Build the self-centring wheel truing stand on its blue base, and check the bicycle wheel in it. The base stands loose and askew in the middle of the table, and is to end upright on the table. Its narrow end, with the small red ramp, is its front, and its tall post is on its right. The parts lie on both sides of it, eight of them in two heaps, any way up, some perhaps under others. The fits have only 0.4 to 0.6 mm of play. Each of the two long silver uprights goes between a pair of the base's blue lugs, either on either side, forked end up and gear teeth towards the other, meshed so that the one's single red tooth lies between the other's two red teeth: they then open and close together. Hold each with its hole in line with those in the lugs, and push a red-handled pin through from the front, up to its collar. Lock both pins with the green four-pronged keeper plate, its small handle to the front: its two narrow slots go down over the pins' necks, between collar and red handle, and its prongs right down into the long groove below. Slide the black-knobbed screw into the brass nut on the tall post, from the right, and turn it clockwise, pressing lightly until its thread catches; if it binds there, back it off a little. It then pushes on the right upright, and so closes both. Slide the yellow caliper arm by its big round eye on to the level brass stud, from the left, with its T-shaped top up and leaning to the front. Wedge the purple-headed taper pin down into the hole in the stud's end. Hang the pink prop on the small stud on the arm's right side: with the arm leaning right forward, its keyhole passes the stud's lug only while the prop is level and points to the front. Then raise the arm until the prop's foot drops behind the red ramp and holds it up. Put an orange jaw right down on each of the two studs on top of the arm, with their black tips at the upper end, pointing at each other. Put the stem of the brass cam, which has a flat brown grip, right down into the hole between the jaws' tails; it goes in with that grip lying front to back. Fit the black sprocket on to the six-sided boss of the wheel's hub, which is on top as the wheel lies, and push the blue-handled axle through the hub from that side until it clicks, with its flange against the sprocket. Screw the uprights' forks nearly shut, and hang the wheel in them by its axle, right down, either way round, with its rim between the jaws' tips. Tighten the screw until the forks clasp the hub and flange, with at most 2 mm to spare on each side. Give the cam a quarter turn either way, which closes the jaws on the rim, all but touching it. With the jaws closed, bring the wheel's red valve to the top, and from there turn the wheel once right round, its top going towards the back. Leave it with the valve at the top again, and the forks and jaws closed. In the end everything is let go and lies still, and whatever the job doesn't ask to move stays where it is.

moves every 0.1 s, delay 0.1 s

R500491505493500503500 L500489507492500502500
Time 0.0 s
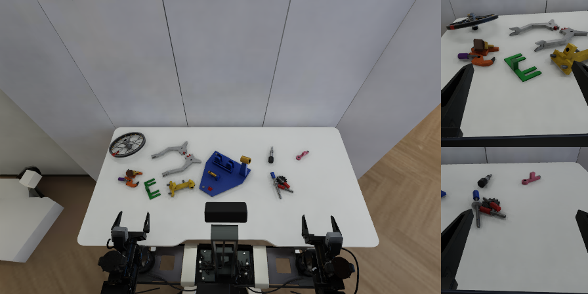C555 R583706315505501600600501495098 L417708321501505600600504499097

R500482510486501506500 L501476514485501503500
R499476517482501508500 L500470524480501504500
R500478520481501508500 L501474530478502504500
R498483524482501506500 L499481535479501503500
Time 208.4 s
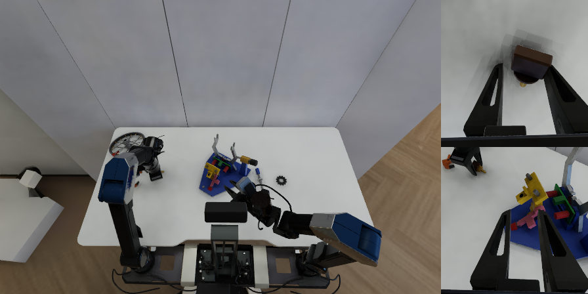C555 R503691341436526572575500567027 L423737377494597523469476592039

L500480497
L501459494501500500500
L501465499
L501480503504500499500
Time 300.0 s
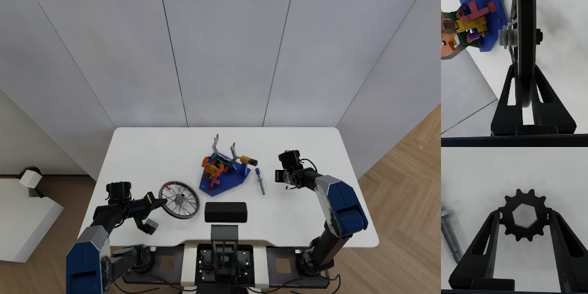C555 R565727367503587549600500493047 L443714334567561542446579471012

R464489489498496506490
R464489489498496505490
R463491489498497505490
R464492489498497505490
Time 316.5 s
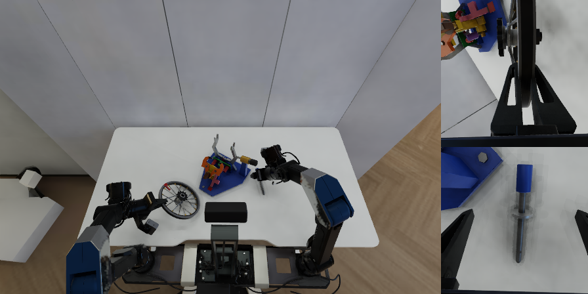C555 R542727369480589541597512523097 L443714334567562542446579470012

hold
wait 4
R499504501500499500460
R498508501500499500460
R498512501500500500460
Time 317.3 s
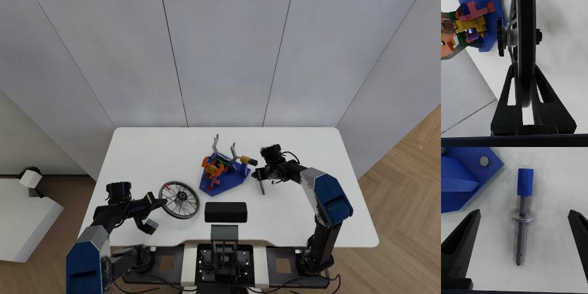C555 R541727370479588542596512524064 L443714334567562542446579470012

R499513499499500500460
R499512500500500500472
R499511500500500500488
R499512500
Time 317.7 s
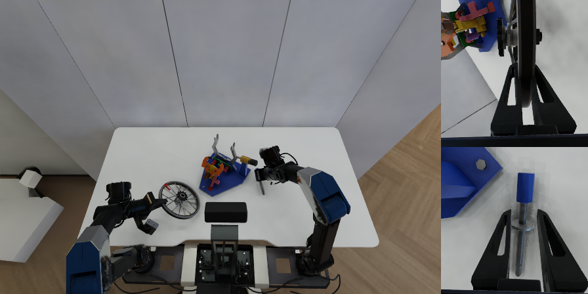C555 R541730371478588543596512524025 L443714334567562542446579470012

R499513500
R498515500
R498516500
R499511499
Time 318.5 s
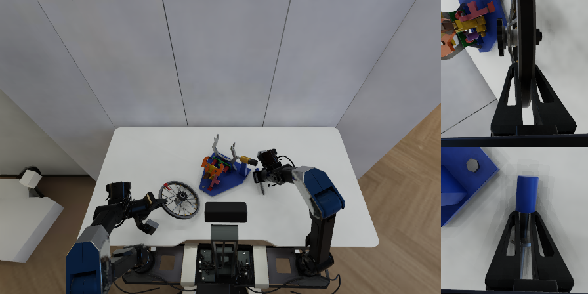C555 R540737372478588542596512524008 L443714334567562542446579470012

R500501499500501500493
R501501499500501500493
R500500498500500500493
R500493499
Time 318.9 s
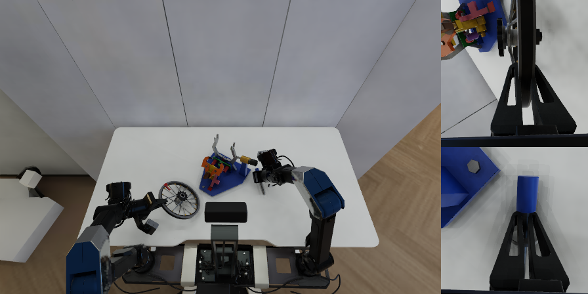C555 R540737372478588543596513524008 L443714334567562542446579470012

R500486499
R500477500
R498468503
R498476504
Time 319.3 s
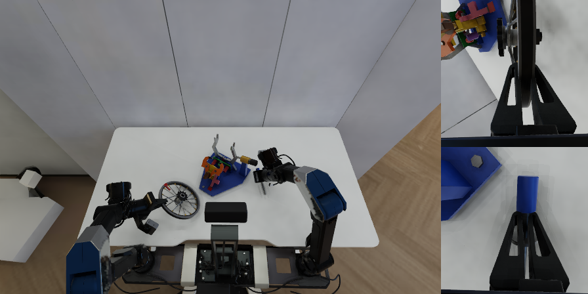C555 R540731371479589541596512523008 L443714334567562542446579470012

R499487504
R500496501
R500498501
R500498501
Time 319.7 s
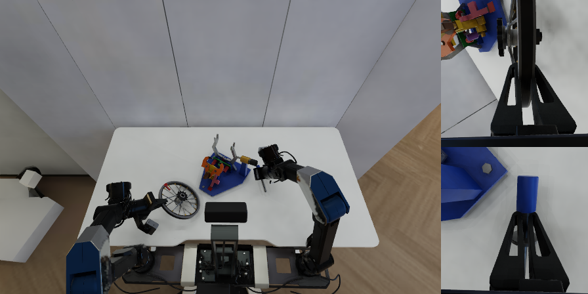C555 R540728371478588542596512524008 L443714334567562542446579470012

R500498501
hold
R499498501
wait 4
R503501496500507500493
R506502492501515499493
R507503488501518499493
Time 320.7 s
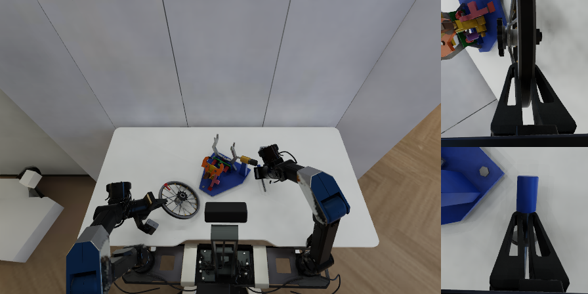C555 R541728371484588545598512513008 L443714334567562542446579470012

R505503487501517500493
R506503488501517500493
R506503488501517499493
R505503488501517499493
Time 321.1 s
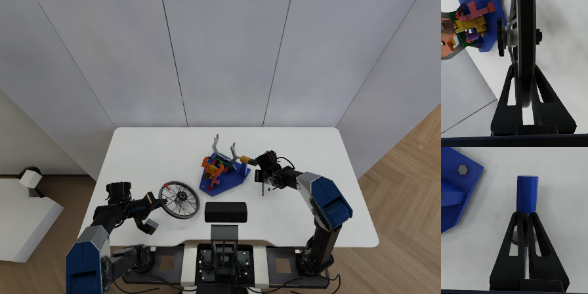C555 R544729367496587549598512487008 L443714334567562542446579470012

R505503487500517499493
R506503487500517499493
R506503488500517499493
R506503488501517499493
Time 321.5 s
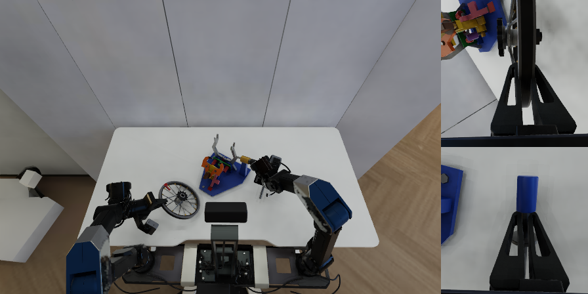C555 R547730362509586549591512462008 L443714334567562542446579470012

R506504489501518499493
R506504488500517499493
R506505488499517499493
R505505490500517499493
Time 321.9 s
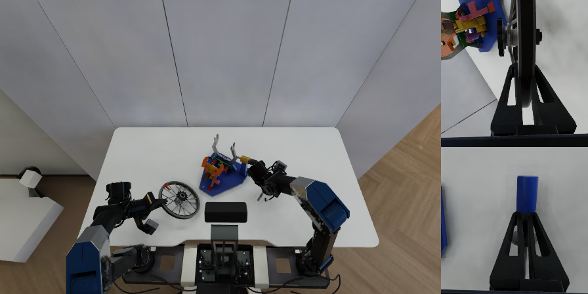C555 R550730358522586546578513439008 L443714334567562542446579470012

R505505491500516499493
R504508492500512499493
R503511494500508498493
R502516496499504498493
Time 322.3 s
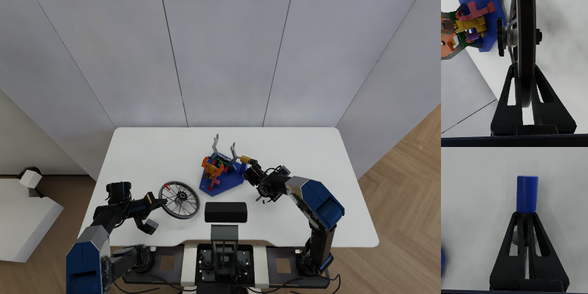C555 R551732355530585543565515426008 L443714334567562542446579470012

R502519497
R501514498499500499514
R501507499500500500514
R500503499500500500511
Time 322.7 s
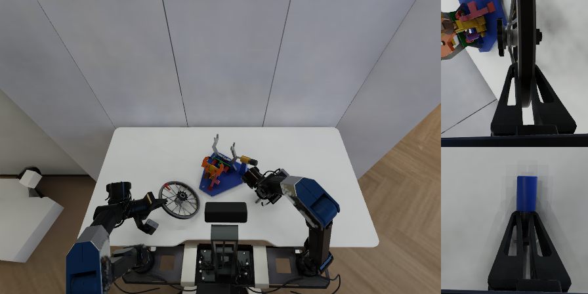C555 R551736355531585542565513425019 L443714334567562542446579470012

R501502499
R501502499
R501502499
hold
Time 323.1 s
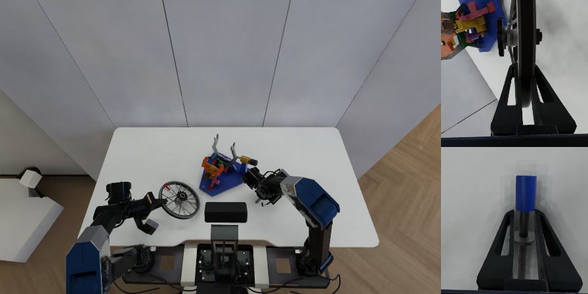C555 R552736355531585542565513425020 L443714334567562542446579470012

R497482495
R493462491
R492466496
R494483501
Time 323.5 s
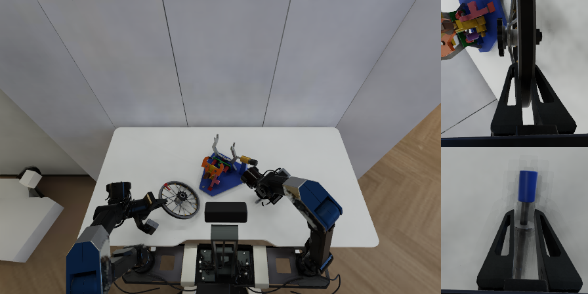C555 R550727352531585542565513425020 L443714334567562542446579470012

R499498500
hold
hold
hold
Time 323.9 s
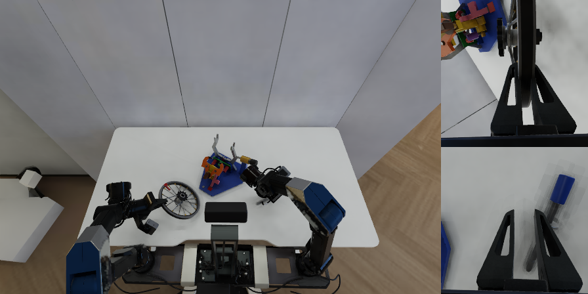C555 R550727352531585542565514425020 L443714334567562542446579470012

hold
hold
hold
hold
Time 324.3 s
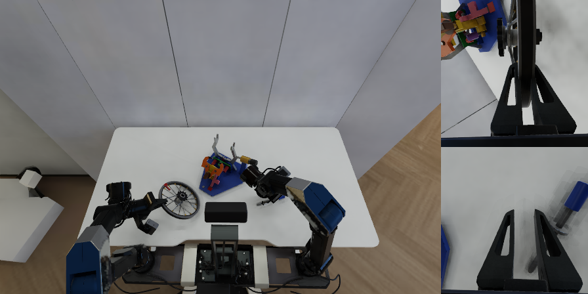C555 R550727352531585542565513425020 L443714334567562542446579470012

hold
hold
hold
hold
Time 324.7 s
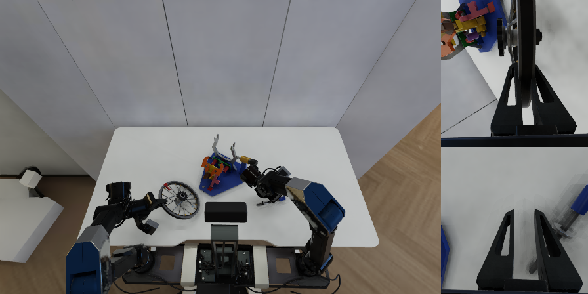C555 R550727352531585542565513425020 L443714334567562542446579470012

R501500501499493499540
R502500502499485498540
R502500502499482499540
R503498501500482500540
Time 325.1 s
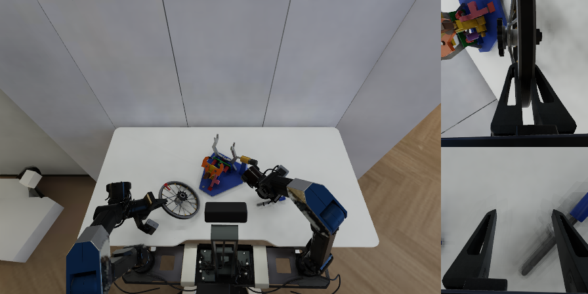C555 R550728353528585544575509435059 L443714334567562542446579470012

R502498502500482499532
R503498502500482499516
R502498502500483499500
R503498501500483499500
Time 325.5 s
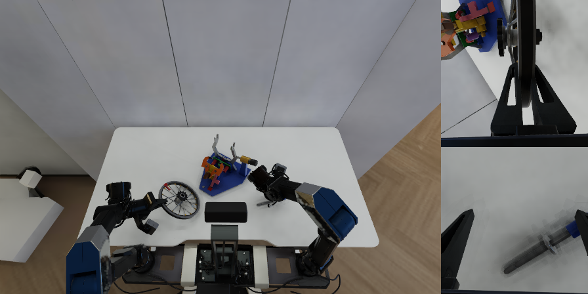C555 R550727353516585549592506460096 L443714334567562542446579470012

R502498502500482499500
R503498502500482499500
R503498502500483499500
R503498502500483499500
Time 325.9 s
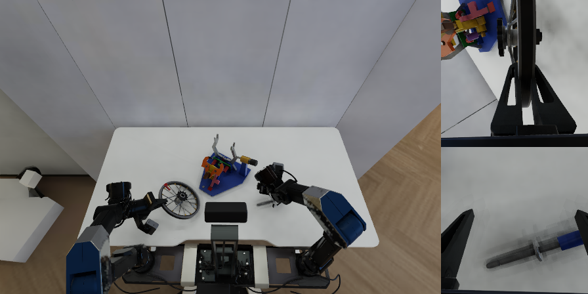C555 R550727354505586551599502486096 L443714334567562542446579470012

R503497502500482499500
R503497502500482499500
R503497503500483499500
R503498503500483499500
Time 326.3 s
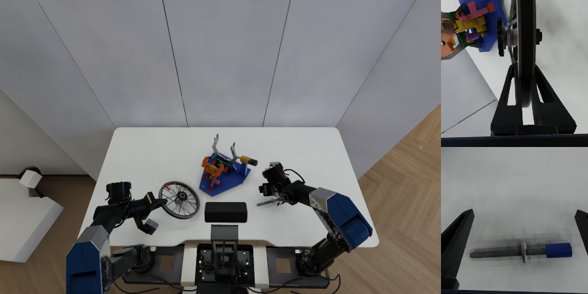C555 R551727354494587549599499514096 L443714334567562542446579470012

R503498503500483499500
R504497502500483499500
R503497503500482499500
R503497503500483499500
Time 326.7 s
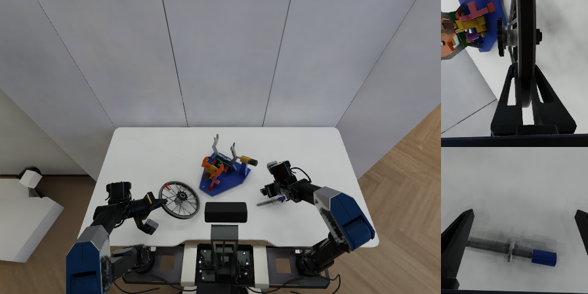C555 R551727355485588546593497536096 L443714334567562542446579470012

R503498503500483498500
R503498503500482498500
R503499503499483498500
R503499503499483498500
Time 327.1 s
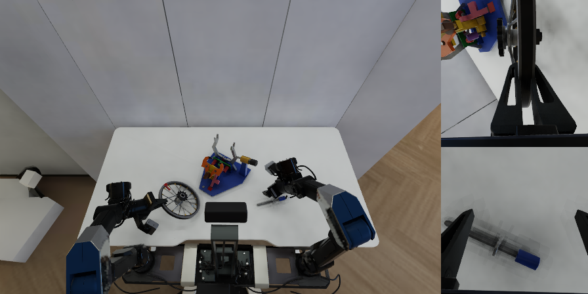C555 R551727355476588540580494560096 L443714334567562542446579470012

R503498503499482499500
R503498504499483499500
R503499504499483498500
R502499503499482498500
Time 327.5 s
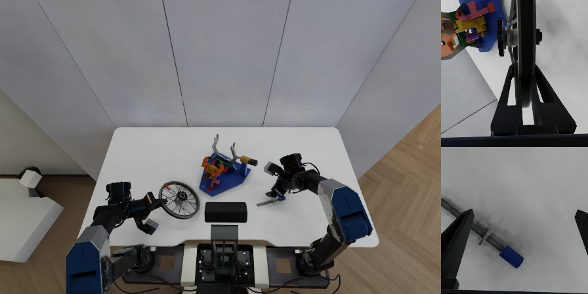C555 R552727355469590530558493581096 L443714334567562542446579470012

R503499503499483498500
R503498504499483498500
R502499504499482499500
R502499504499482499500
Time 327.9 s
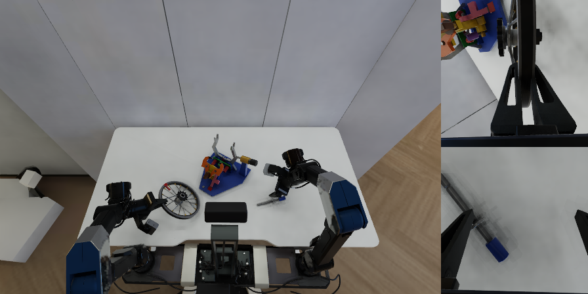C555 R553726355465592520534493594096 L443714334567562542446579470012

R503499503499483498500
R503499503499483498500
R502499504499482498500
R502499504499482498500
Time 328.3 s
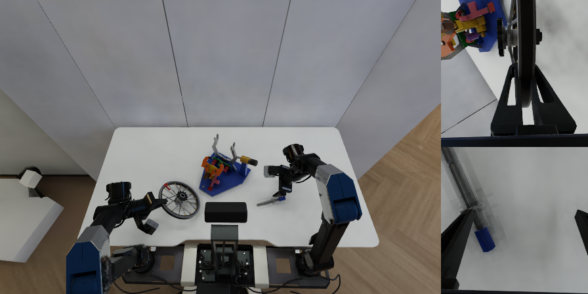C555 R554726356465593509508494599096 L443714334567562542446579470012

R502499504499482498500
R503499503499482498500
R503499503499482498500
R502499503499482498500
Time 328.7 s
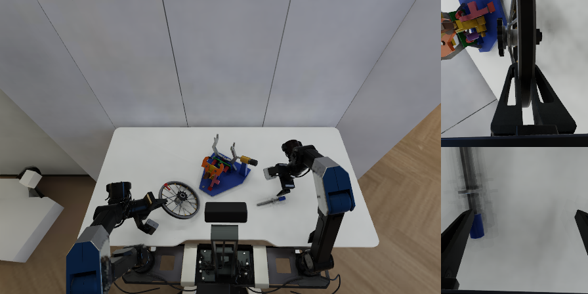C555 R554726356466594498481496598096 L443714334567562542446579470012

R502499504500482498500
R501500503500482498500
R501500503499482498500
R501499503499481498500
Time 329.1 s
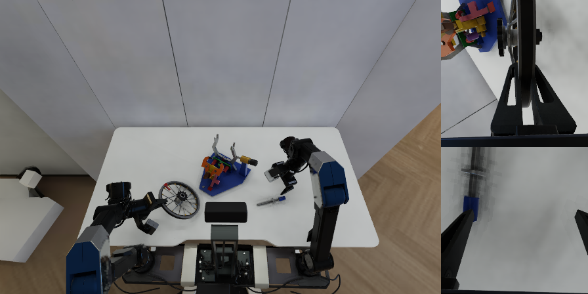C555 R555726356471595489456497590096 L443714334567562542446579470012

R502499503499481498500
R501499503499482498500
R500500503500490499500
R499500502500497500500
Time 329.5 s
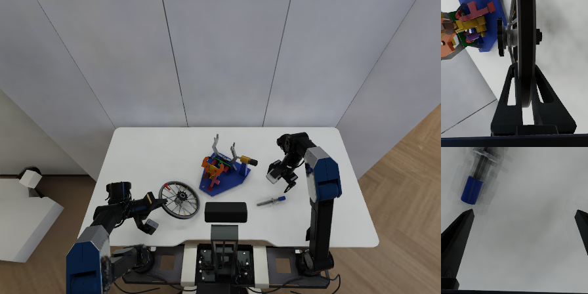C555 R556726357477596482438500579096 L443714334567562542446579470012

hold
hold
hold
hold
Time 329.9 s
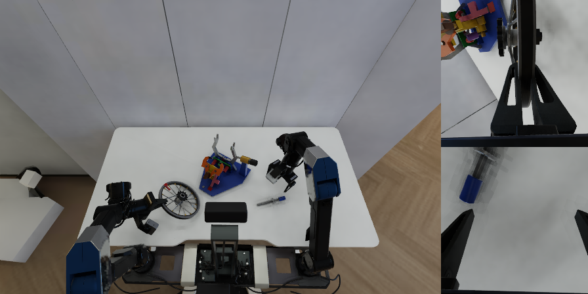C555 R556726357477596481437500578096 L443714334567562542446579470012

R503500495499505504500
R507500490497511508500
R511499486495515509500
R512498486496515509500
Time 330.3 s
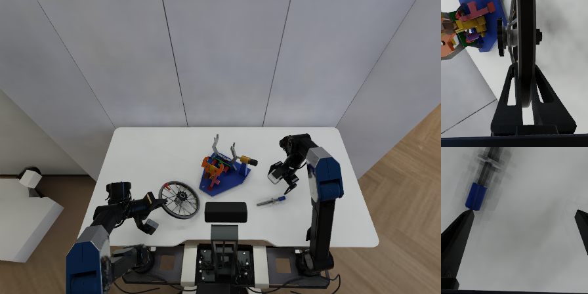C555 R557726354467592480446499584096 L443714334567562542446579470012

R510499486496514509500
R510500485496514509500
R507500491498509505500
R507499492498508504500
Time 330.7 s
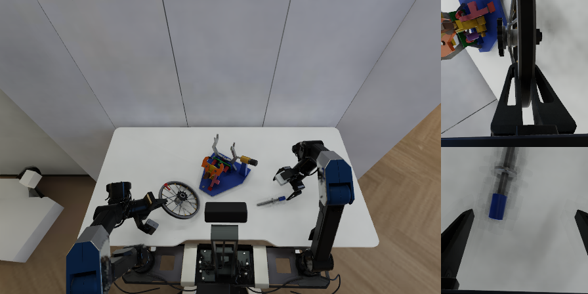C555 R560726349455587482460499592096 L443714334567562542446579470012

R505499492498509506500
R507499491497509506500
R505499494498506503500
R504499496499505503500
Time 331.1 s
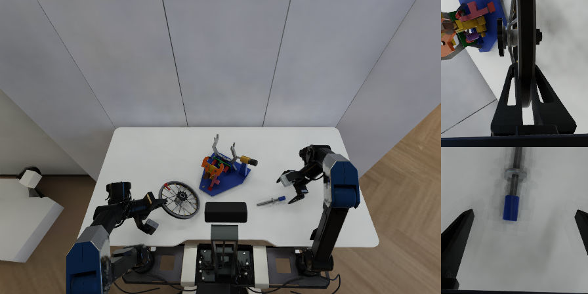C555 R562726346448584484469499595096 L443714334567562542446579470012

R504499495499506504500
R505500494499507504500
R505500493498507504500
R504499495499505503500
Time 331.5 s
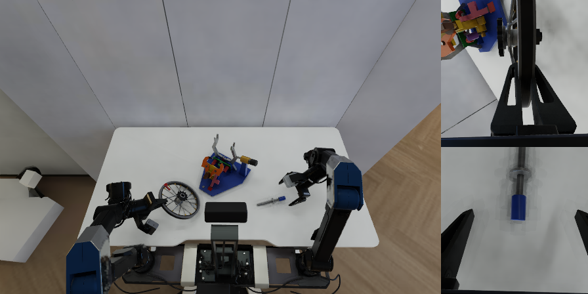C555 R563726344442580486476500597096 L443714334567562542446579470012

R503499498500503501500
hold
hold
hold
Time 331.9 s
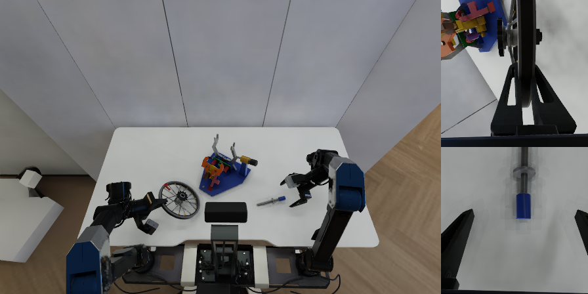C555 R564726343441580487478500598096 L443714334567562542446579470012

hold
R498503499500500500460
R496508499500500500460
R495510498500500500460
R495510498499500500468
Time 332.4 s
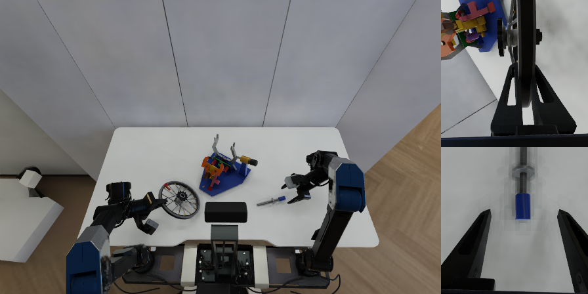C555 R563728343441580488479499598052 L443714334567562542446579470012

R495510498499499500480
R495511499500499500493
R495512499
R496512498
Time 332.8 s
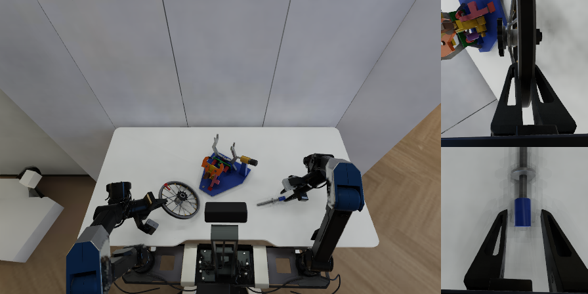C555 R562732343441580488479499598033 L443714334567562542446579470012

R495512498
R495513498
R496509498
R498505498
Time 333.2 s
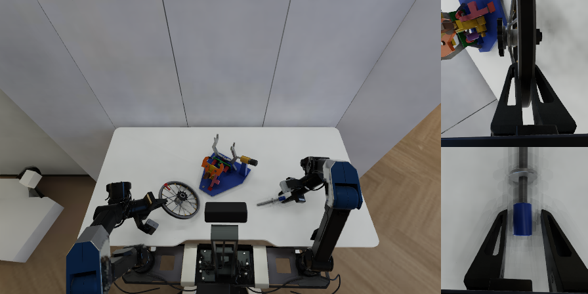C555 R560736343441580488479499598033 L443714334567562542446579470012

R499501499499500501468
R499501499499500501468
R500501499499500500481
R500501499499500500484
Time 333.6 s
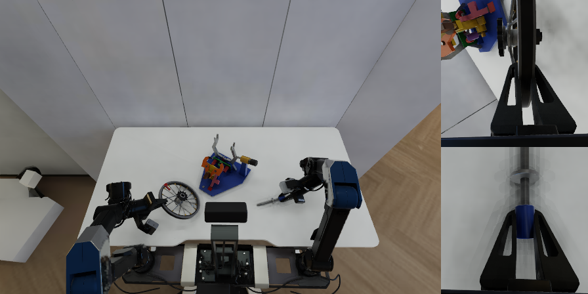C555 R560736343441580488479499598017 L443714334567562542446579470012

R500501500500500500484
R500501500500500500484
R500496499
R500491500
R500484501
R500479503
